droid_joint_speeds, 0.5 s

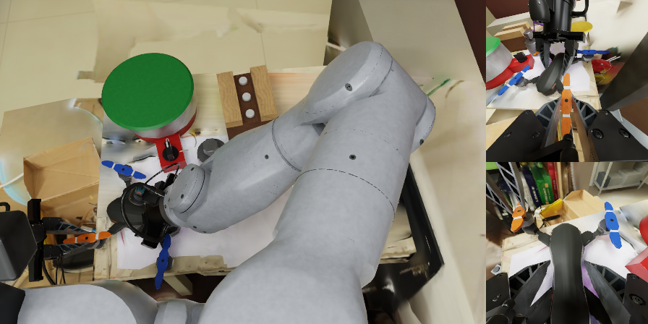R joints -12 -61 -47 -105 78 2 -17, 302 39 23, 23 59 -77, 93 -36 0, 56. L joints 10 -16 46 -111 -29 -12 -13, 255 148 58, 17 -70 -69, -98 -7 -17, 18. Camera -19 -193 876, 44 3 -90, -8 -99 -7

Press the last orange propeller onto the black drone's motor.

[0.00, 0.00, 0.00, 0.00, 0.00, 0.00, 0.00, 0.51, 0.03, -0.06, 0.00, 0.02, -0.01, 0.02, 0.04, 0.94]
